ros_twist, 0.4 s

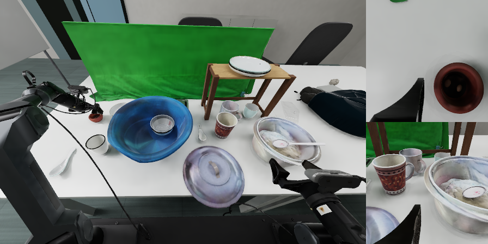R 178 -315 152, 96 -7 -27, -6 -100 2, 100. L 513 517 67, 49 -6 -87, -11 -99 1, 95. Camera 6 43 527, 68 -3 -73, -1 -100 3

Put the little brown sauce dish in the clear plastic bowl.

right_twist: {linear: {x: 0.000, y: 0.000, z: 0.000}, angular: {x: 0.00, y: 0.00, z: 0.00}}
right_gripper: {position: 0.100}
left_twist: {linear: {x: 0.004, y: 0.000, z: -0.039}, angular: {x: 0.00, y: 0.00, z: 0.00}}
left_gripper: {position: 0.095}
